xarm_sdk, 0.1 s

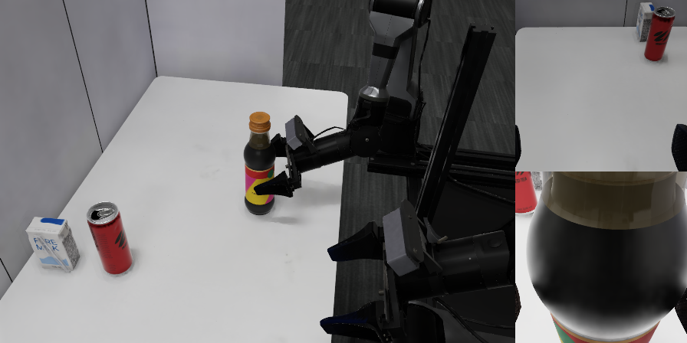R 277 -66 105, 91 21 -36, 23 -97 1, 100. L 112 307 259, 88 1 -48, 1 -100 0, 100. Camera 137 669 741, 15 -75 -65, -98 -19 0
right.set_servo_cartesian([276.7, -66.3, 105.1, 178.3, -68.9, 14.7])
right.set_gripper_position(850)
left.set_servo_cartesian([111.7, 307.3, 258.9, -180.0, -61.2, 0.6])
left.set_gripper_position(850)

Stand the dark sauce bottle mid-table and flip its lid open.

right.set_servo_cartesian([281.5, -68.9, 106.6, 178.3, -69.0, 13.1])
